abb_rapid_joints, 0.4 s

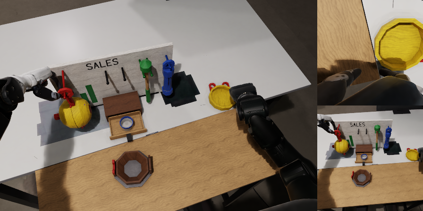R joints -41 -30 20 5 -81 26 72, 523 -319 56, 6 -1 -100, 99 -16 6, 28, tips -31 84 170, -32 135 177, -32 98 117, -52 101 114, -69 103 109. L joints -101 50 -107 33 -40 10 -26, 603 242 243, 1 -34 -94, 100 -7 3, 19, tips -7 90 172, -7 133 183, 6 98 122, 25 101 123, 44 103 122. Camera 141 72 862, 48 -13 -87, -25 -97 0
T_ROB_R: MoveAbsJ [-41.3,-29.6,19.8,5.3,-81.0,25.6,71.9], vmax, fine, tool0;
T_ROB_R: g_MoveTo 27.9;
T_ROB_R: Set_thumb [-30.8,84.4,170.1];
T_ROB_R: Set_index [-32.3,135.1,176.9];
T_ROB_R: Set_middle [-32.5,98.4,116.9];
T_ROB_R: Set_ring [-51.5,100.9,113.8];
T_ROB_R: Set_little [-69.5,102.9,108.6];
T_ROB_L: MoveAbsJ [-100.7,50.3,-107.1,33.3,-40.4,9.6,-25.6], vmax, fine, tool0;
T_ROB_L: g_MoveTo 18.7;
T_ROB_L: Set_thumb [-7.0,90.2,172.3];
T_ROB_L: Set_index [-6.6,132.6,183.5];
T_ROB_L: Set_middle [6.2,98.1,122.3];
T_ROB_L: Set_ring [25.5,100.6,123.3];
T_ROB_L: Set_little [43.9,103.1,122.4];

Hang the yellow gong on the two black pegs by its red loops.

T_ROB_R: MoveAbsJ [-42.5,-23.3,17.5,12.9,-85.3,23.1,67.6], vmax, fine, tool0;
T_ROB_R: g_MoveTo 35.5;
T_ROB_R: Set_thumb [-30.8,83.9,170.2];
T_ROB_R: Set_index [-32.4,135.6,177.0];
T_ROB_L: MoveAbsJ [-103.5,54.1,-107.4,31.5,-40.0,8.7,-28.4], vmax, fine, tool0;
T_ROB_L: g_MoveTo 25.6;
T_ROB_L: Set_thumb [-7.0,90.4,172.2];
T_ROB_L: Set_index [-6.6,132.4,183.4];
